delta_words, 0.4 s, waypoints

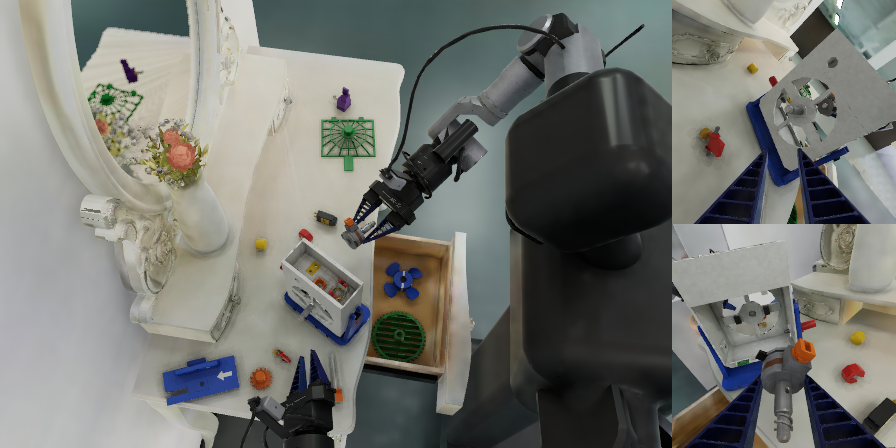R 48 1017 554, -74 25 -62, -62 10 78, 42. L -56 1034 293, -10 14 99, 67 -73 17, 31. Camera 1124, 0 87 49, 100 0 0

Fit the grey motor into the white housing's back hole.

R left 33 down 5 near 82 tipnear 2 ccw 11 tipright 3 close 42 L right 0 tipaway 0 open 1
